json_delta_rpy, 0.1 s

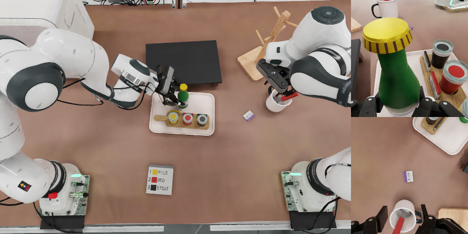R 307 -335 262, 0 0 -100, 83 56 0, 58. L 362 -2 66, -20 -76 -61, -97 24 0, 53. Camera -96 26 1037, 35 1 -94, -1 -100 -2

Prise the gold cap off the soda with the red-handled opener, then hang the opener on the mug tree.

{"left": {"position": {"x": 0.0, "y": 0.3, "z": -0.1}, "grip": 0.14}}
